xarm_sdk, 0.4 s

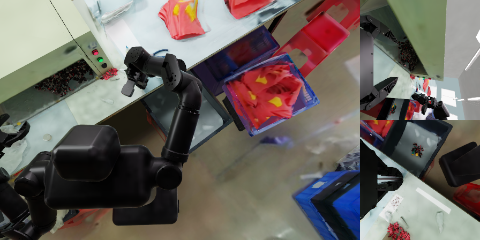R 465 -64 24, 0 0 -100, 39 92 0, 7. L 261 451 196, 89 -34 -29, -36 -93 -1, 94. Camera 2 -260 1117, 24 -1 -97, -2 -100 0
right.set_servo_cartesian([465.1, -64.0, 23.6, -179.7, -0.1, 157.2])
right.set_gripper_position(67)
left.set_servo_cartesian([260.7, 451.5, 196.1, -177.4, -73.0, -23.5])
left.set_gripper_position(850)

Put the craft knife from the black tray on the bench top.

right.set_servo_cartesian([466.0, -63.3, 16.4, -179.6, -0.2, 157.4])
right.set_gripper_position(202)
